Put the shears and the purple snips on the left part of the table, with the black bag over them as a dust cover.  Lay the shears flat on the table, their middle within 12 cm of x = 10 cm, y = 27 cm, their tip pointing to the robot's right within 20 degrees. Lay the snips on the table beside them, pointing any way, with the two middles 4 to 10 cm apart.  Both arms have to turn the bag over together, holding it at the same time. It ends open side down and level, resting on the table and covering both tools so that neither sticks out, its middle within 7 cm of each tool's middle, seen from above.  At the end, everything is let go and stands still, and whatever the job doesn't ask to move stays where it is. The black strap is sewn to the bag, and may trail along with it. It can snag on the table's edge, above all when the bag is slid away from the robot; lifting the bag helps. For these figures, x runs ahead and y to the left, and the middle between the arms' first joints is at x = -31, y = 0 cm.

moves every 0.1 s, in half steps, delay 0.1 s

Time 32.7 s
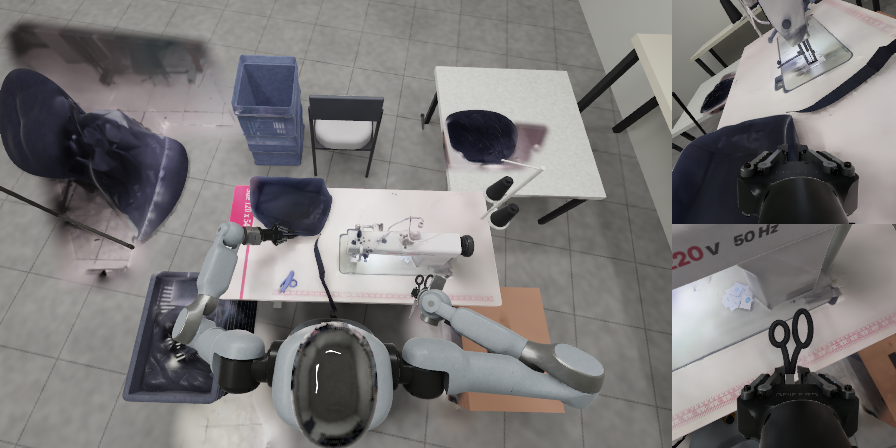C569 R592820301513596526591499459019e647706234 L468831366581555522491549413013e394773261

R442498497496462502490
R442498499496462502490
R442498499498460502490
R434498506502460504490
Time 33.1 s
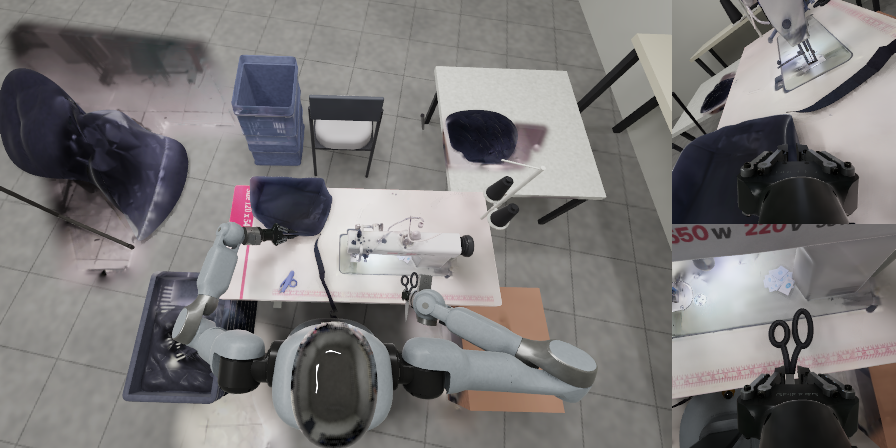C569 R581820300504597525599499486019e648711236 L468831366581555522491549413013e394773261

R424498507502462504490
R423498511505466506490
R421496517509470507490
R437498512507476505490e491558515
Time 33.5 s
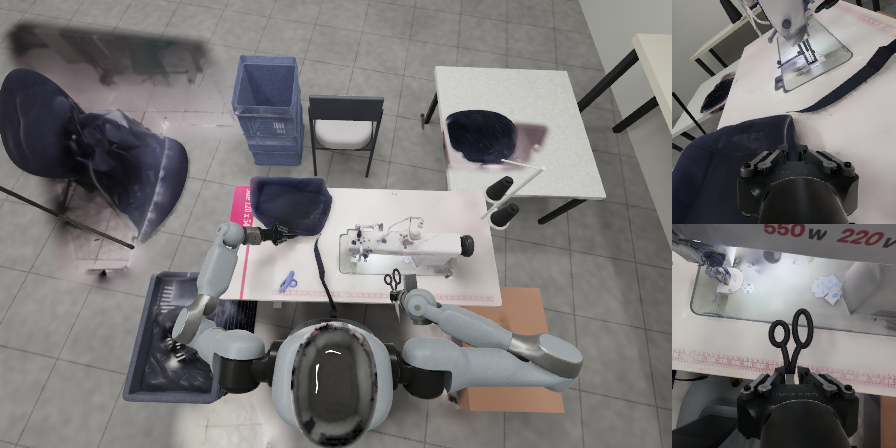C569 R567820302495596528599502512019e647721240 L468831366581555522491549413013e394773261

R434500508507476505490e487562515
R431500512507474505490
R434500508505476506490
R435500514507476505490
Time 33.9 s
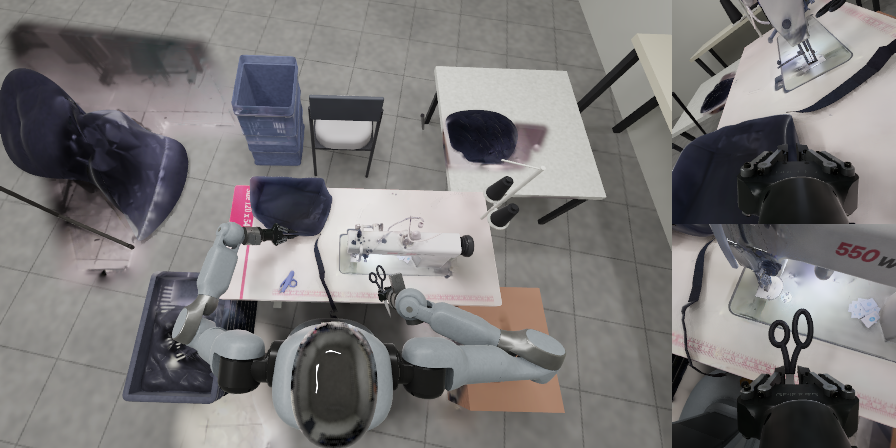C569 R553819305486594531595504530019e645732244 L468831366581555522491549413013e394773261

R431502514508474503490
R435502512507476505490e484534544
R435500512507476505490e487518553
R435500518510474503490
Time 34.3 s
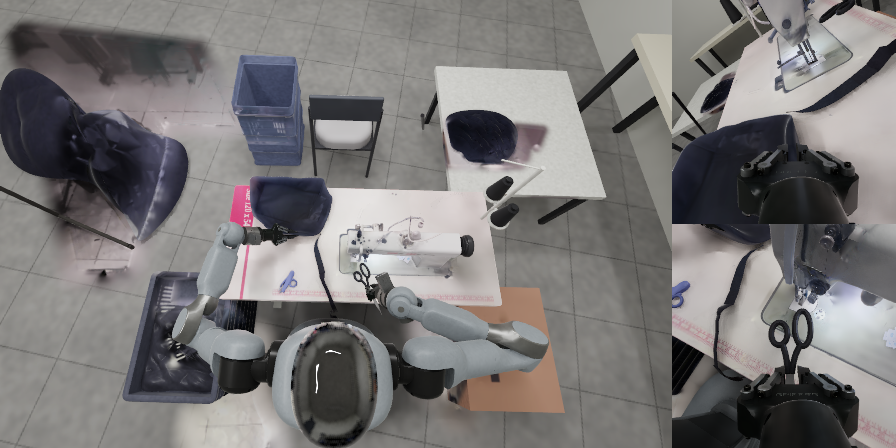C569 R540819308477592533588505546019e641741251 L468831366581555522491549413013e394773261

R437500514508476503490
R439502512506476503490e483498572
R433500516508472503490
R439500516508476503490
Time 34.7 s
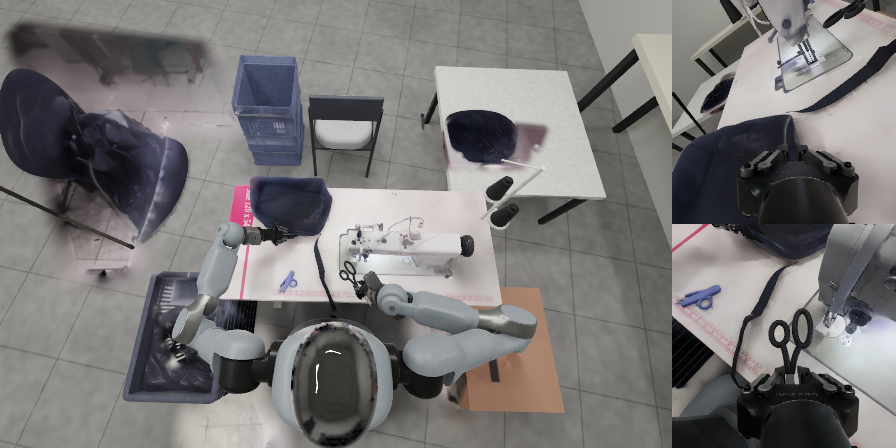C569 R527819310469589533579505562019e638742264 L468831366581555522491549413013e394773261

R439500516506476503490
R435502514506472503490e471488575
R441500518508476503490
R441502518508476503490
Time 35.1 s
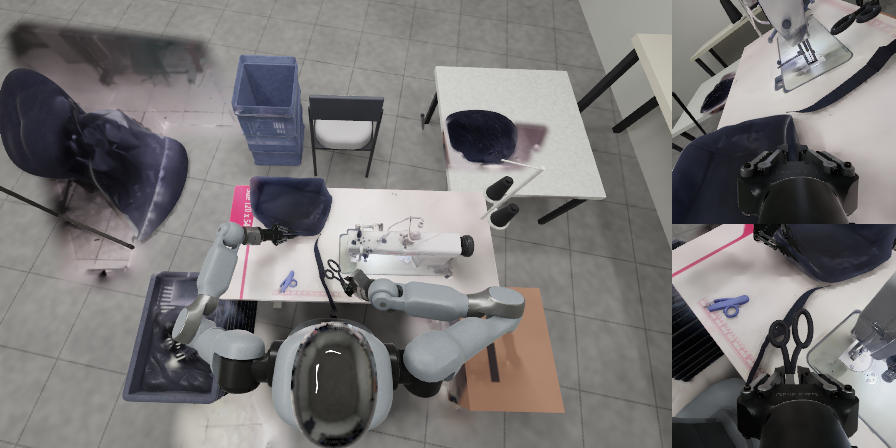C569 R514818313460586531566504575019e633742277 L468831366581555522491549413013e394773261

R433504516508474503490e462490568
R439504518508476501490
R439506518506478501490
R436510520502478502490
